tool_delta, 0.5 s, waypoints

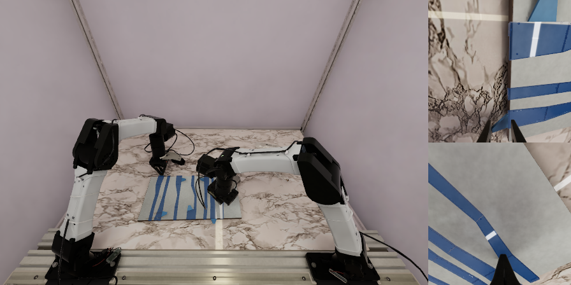R 38 621 370, -3 100 2, 76 4 -65, 0. L -234 617 522, 0 98 -20, 3 -20 -98, 21. Camera 647, 1 64 77, 100 -2 0

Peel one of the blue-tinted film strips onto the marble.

R500505530496500500500 L499507491499500500494
